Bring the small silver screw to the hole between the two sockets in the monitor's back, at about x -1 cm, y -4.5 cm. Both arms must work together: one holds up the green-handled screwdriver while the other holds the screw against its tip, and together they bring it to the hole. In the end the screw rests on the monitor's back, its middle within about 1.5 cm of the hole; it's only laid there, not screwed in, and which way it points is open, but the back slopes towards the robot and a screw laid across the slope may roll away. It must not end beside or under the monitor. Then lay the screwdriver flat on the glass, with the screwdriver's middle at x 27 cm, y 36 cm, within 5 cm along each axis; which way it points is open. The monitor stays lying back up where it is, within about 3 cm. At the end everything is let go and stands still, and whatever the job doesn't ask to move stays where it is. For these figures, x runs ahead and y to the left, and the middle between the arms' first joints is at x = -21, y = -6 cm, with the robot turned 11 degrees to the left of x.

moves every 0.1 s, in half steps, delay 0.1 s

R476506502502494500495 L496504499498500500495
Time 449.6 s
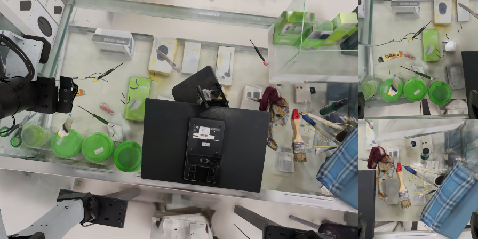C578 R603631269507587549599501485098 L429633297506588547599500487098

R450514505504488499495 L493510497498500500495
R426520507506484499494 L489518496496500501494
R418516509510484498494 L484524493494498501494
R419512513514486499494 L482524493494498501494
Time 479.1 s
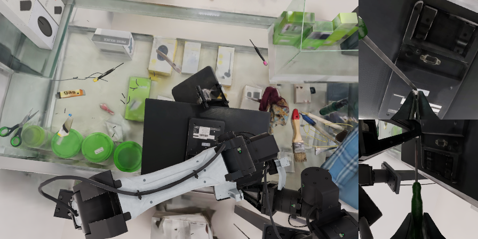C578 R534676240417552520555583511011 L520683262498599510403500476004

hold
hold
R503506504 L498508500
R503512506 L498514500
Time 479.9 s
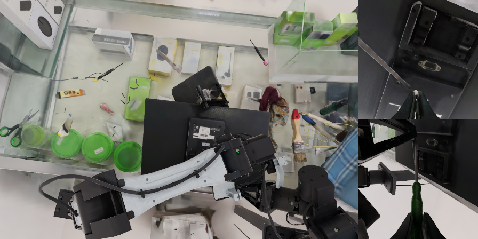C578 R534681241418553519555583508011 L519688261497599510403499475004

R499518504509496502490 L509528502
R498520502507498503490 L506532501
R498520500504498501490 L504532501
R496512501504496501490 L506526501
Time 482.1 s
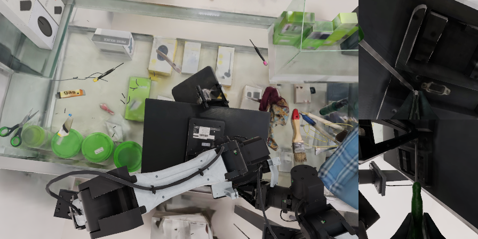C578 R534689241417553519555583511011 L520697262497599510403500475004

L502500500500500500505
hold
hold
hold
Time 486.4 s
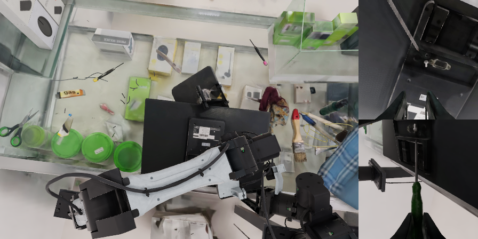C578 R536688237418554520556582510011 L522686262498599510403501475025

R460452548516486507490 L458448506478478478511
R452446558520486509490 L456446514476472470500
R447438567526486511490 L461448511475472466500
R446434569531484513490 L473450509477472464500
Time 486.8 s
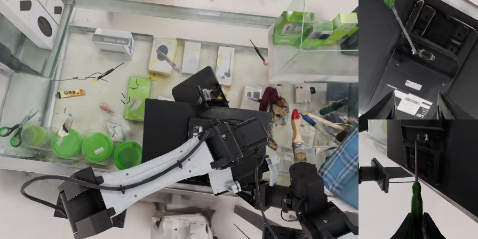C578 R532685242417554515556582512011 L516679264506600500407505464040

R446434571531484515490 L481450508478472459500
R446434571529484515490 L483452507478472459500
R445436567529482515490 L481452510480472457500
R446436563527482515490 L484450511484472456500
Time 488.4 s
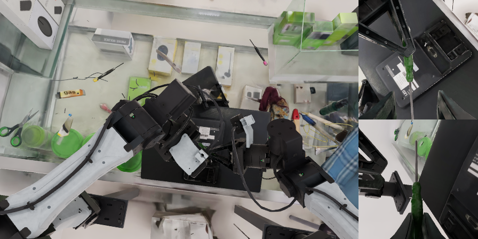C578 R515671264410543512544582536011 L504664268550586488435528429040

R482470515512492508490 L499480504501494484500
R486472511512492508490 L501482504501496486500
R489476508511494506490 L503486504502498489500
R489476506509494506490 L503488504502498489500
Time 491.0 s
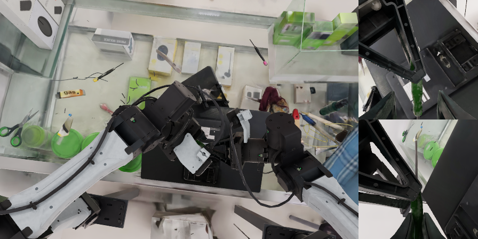C578 R512667266408539510539582542011 L509666269559580489440535428040

L507520505499496506492
L507518505499498506492
L505518503499498506484
L504516501501498506484
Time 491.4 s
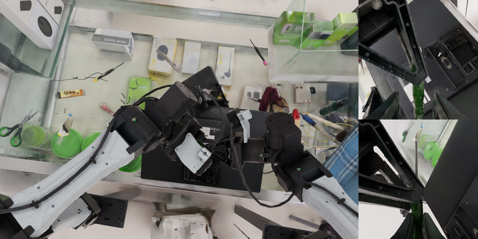C578 R512667266408539510539582542011 L510667269559580489440535428030

L504516501501498506484
L502516502499498506487
L503514504499498506490
L503510506501498504492
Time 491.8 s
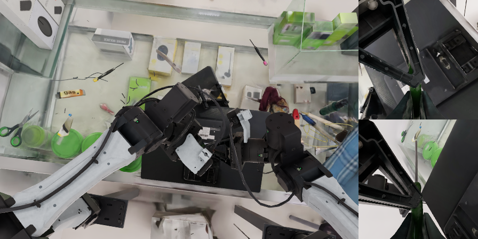C578 R512668266409539510540582542011 L510668269558581489440533428010

R500496498 L501506506502498502495
R498494500 L501504506502498502495
R498492500 L501502506
R498492500 L501502506
R498492500 L501502504
R498492500 L501502504
R498492500 L501502504
R498492500
R498492498
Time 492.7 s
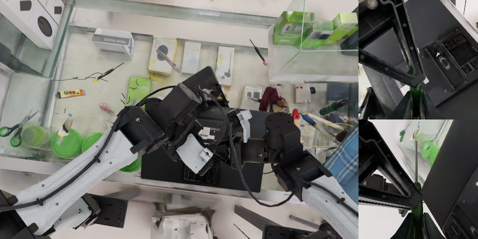C578 R513668266409540510541582541010 L510668269557581489440533427010

R498492498
R498494498
R498494498
R498494498
R498494498
R498494498
R498494498503498504525
R498494498503498504525
R498496498503498504520
R502506498 L496496491
R503506495 L496494491
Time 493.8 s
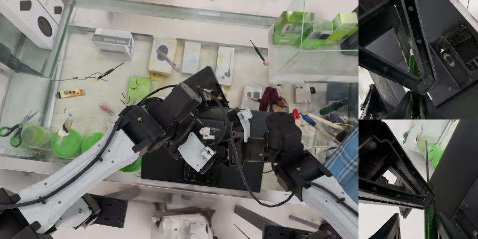C578 R512667267408538510539582543035 L511669271557582492440534427010

R503506495 L496494491
R503506495 L496496491
R501504496 L496496491
R504504497 L496496491
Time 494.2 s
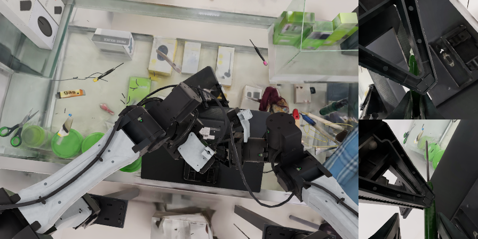C578 R512667267408537510538582544035 L511669270557582491440534427010

R502504498 L497496492
R502504498 L497496492
R502506500 L499496494
R502506502 L499496494
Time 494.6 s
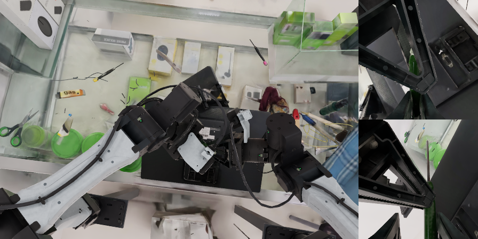C578 R512667266408537510537582544035 L511669270557582491440533427010

R502506502 L499498496
R504508501
R502506502
R502508502
R503508504
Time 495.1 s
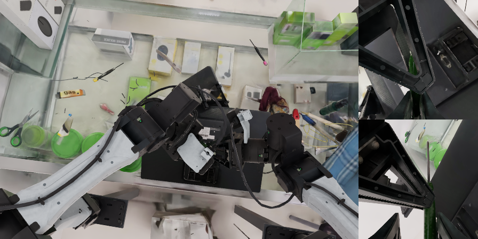C578 R512666266408537510537582544035 L510669269557582490440532427010

R503508504 L502496502
R502508502 L502496502
R502508502 L502496502
R503506504 L502496502
R527496501 L480496522
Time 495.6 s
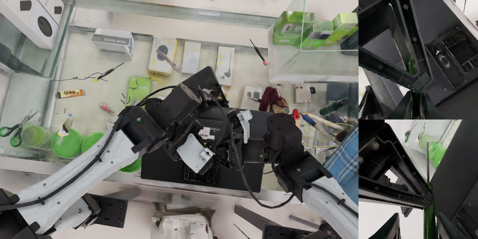C578 R512666266408537509537582543035 L510669269556582490440532427010

R550484497 L457496541
R560476495 L448496548
R567462486 L450500550500492502492
R565456478 L460502546498486502492
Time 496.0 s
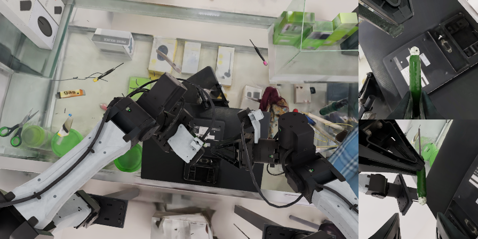C578 R518666266409539512540581542035 L505669275557582491442532425010

R570448473498492502500 L463504552496478503492
R546460475498492502500 L475502539498482502492
R545460467496490503500 L477506541496478503492
R550458462494490503500 L478510545494474503492
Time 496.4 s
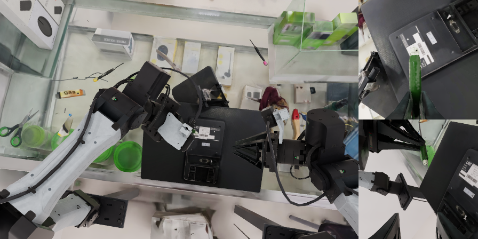C578 R530659265409539514541580543035 L498670282557582496449532420010

R560446463496492503500 L471514554493466505492
R541456468499494504500 L462520570491456506492
R516474467497492505500 L458526581491450508492
R501492471493492505500 L467524565493462507492
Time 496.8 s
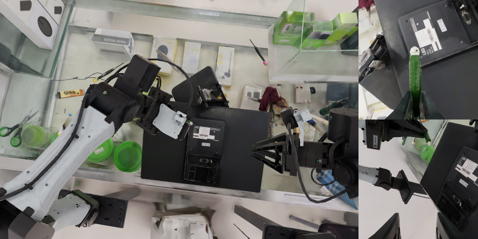C578 R538653263410541514542580543035 L494670289558582502462529412010

R497492482495494507500 L466526569493458507492
R496490491497494507500 L463524576493454507492
R497488494499496506500 L470520567495462507492
R497490496499498504500 L463522576495458507492
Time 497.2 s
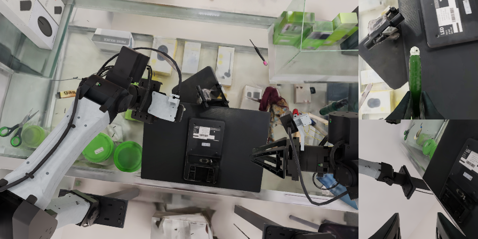C578 R538653261409540511541581543035 L488673297555583509480524405010

R498492498 L462516582495454505492
R498496500 L469512573497462505492
R500496502 L464514580497458505492
L462516582497454505492
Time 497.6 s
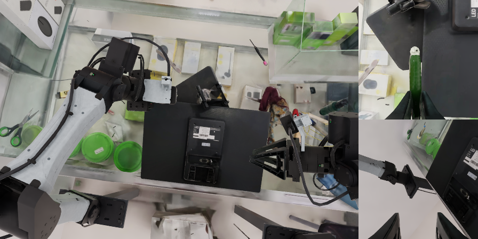C578 R538652260408539510539581543035 L483675305552584515497519402010

L468512571497462505492
L462514580497456505492
L459516585496452503492
L465514574498460502492
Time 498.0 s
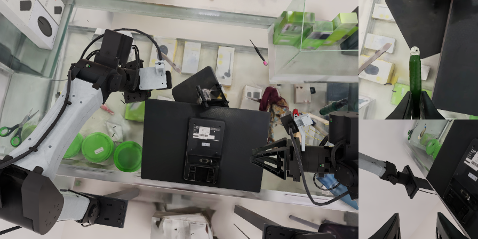C578 R538651260408539510539581543035 L479677313548585521515516402010

L460518579496456503492
L456516583496452503492
L465512574498460502492
L458516579496456503492
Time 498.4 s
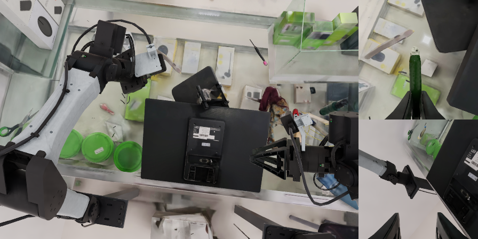C578 R538651260408539510539581543035 L474679322544586527534512407010

L454518584496452503492
L462514572498460502492
L455518575496456503492
L452518580496452501492
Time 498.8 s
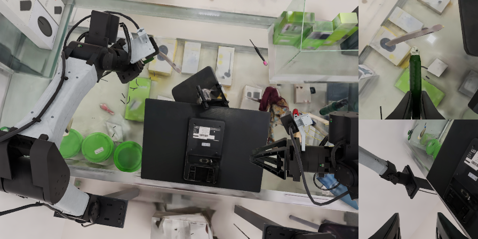C578 R538651260408539510539582543035 L469681331540586532551508414010

L460514572498460502492
L453522576496456501492
L450522580496450501492
L458518571498460500492
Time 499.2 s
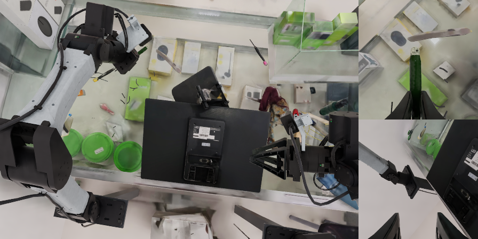C578 R538651260408539510539582543035 L464682339535586536565505425010

L450522572498454500492
L447522577498450500492
L458518569500458502492
L451522574498454500492
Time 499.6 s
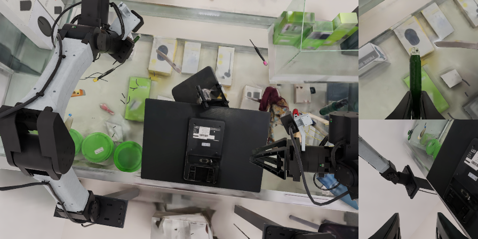C578 R538651260408539510539582543035 L460684347531587539577502436010

L445524577498450498492
L453520568498458500492
L458544561498464502492
L465564555496470503492
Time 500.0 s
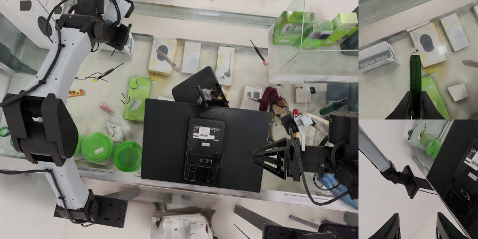C578 R538651260408539510539582543035 L454685357525586544588499453010

L470574560498474502492
L473576554501480504492
L475566543503484506492
L481550538507488507492
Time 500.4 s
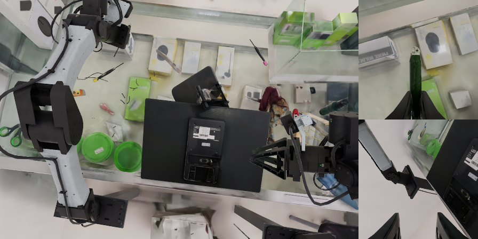C578 R538651260408539510539582543035 L452696362522588542592495462010

L484542533507490507492
L483542530505492507492
L484546523503492508492
L483548519501492506492
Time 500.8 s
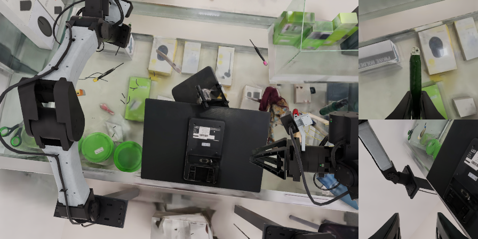C578 R538651260408539510539582543035 L452699365521587545593496463010

L485548517501492506492
L484548515501494506492
L484550513499494506492
L484546511499494506492
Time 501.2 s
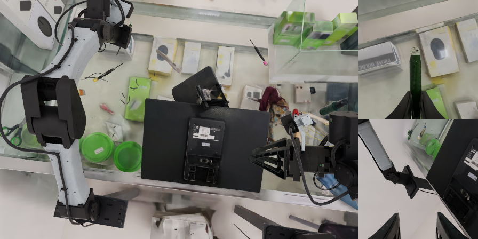C578 R538651260408539510539581543035 L452701366522586546593496463010

L483540509499494506492
L483534509499494508492
L483532509499494508492
L483532507499494506492
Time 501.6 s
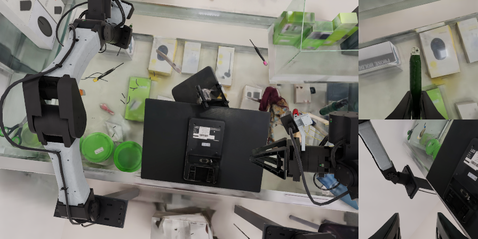C578 R538651260408539510539581543035 L452703367521586546593496463010

L483532507499494506492
L485530507499494506492
L489520504499496504492
L492508503
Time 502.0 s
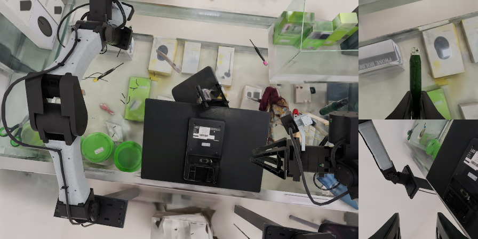C578 R538651260408539510539581543035 L451706367519587546593498464010

L494506499
L496506499
L497504496
L499504496
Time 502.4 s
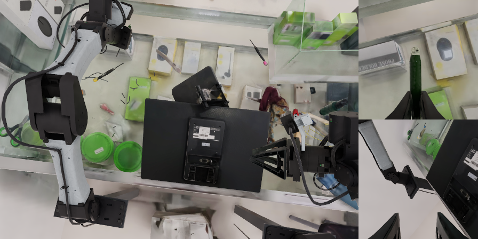C578 R538651260408539510539581543035 L451706368518586547594499465010

L499504496
L499504496
L499504496
L499504496
L499504496
L499504496
L499504496498500500514
L499504496498500500514
L499504496498500500511
hold
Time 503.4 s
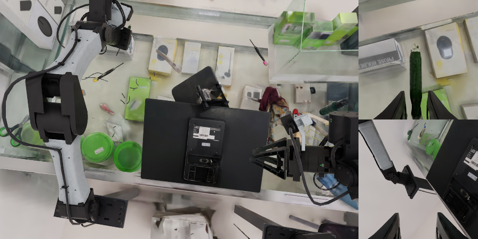C578 R538651260408539510539581543035 L450707368518587546594499465022

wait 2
L500482498
L499468496
L497434486
L496398478
L495368464
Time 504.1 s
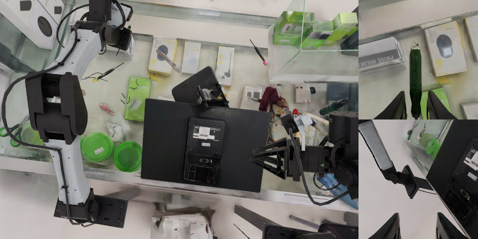C578 R538651260408539510539581543035 L450707366518588544594498466022

L497340462510500500500
L500360478514500499500
L500372467514500497500
L500390455508502499500
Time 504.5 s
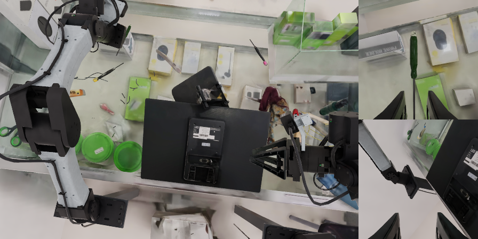C578 R538651260408539510539581543035 L449691360517589543594499466022

L501416461506502499500
L503426481510502498500
L504442497512502498500
L504456499510502498500
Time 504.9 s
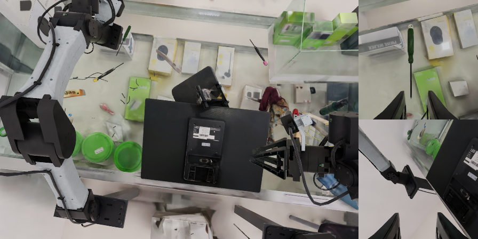C578 R538651260408539510539581543035 L448685355517589542594498466022

L504458501512502498500
L505456503512500498500
L503456506512500498500
L504460509512502498500
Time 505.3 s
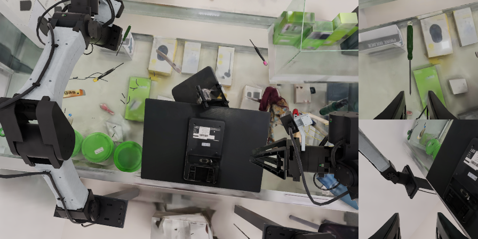C578 R538651260408539510539581543035 L448683354517589542594498466022

L504476509510500498500
L503490508
L503500506
L504504501
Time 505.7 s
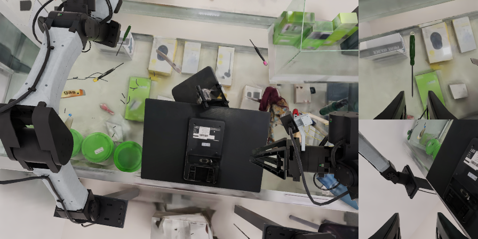C578 R538651260408539510539581543035 L448679355517587546594499466022

L504506499
L504506497
L502504498
hold
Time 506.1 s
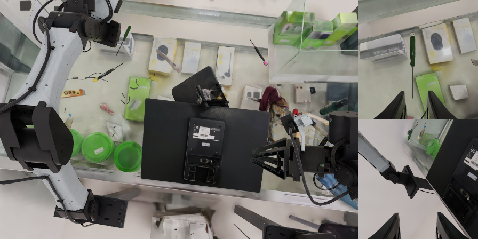C578 R538651260408539510539581543035 L448679356517587547594499466022

hold
hold
hold
hold
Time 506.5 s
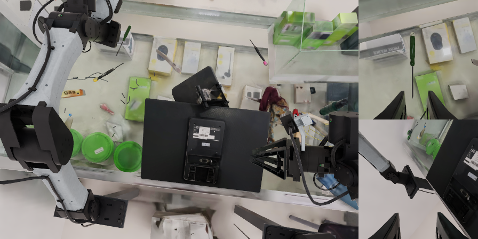C578 R538651260408539510539581543035 L448679356517587547594499467022

hold
hold
hold
hold
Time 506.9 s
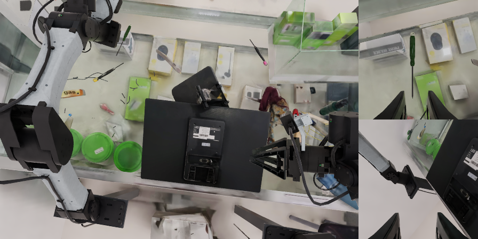C578 R538651260408539510539581543035 L448679356517587547594499467022

hold
hold
hold
hold
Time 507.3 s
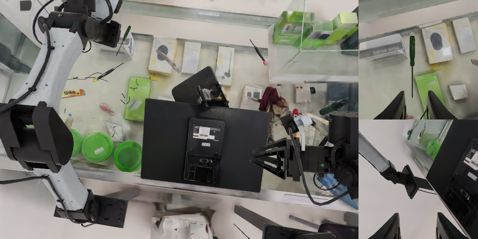C578 R538651260408539510539581543035 L448679356517587547594499467022

done
